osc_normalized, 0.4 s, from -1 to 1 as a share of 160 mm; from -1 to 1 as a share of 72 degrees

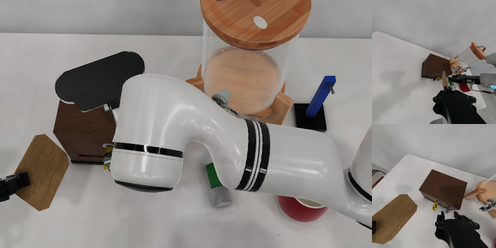R 364 76 156, 35 13 -93, 35 -94 0, 36. L 296 220 237, 50 -49 -71, -11 -85 51, 4. Camera 111 6 768, 44 -2 -90, -4 -100 0

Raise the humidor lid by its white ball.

[-0.006, 0.002, -0.004, 0.001, 0.003, -0.003, -0.13, 0.113, 0.145, -0.186, 0.141, -0.118, -0.009, 1.00]
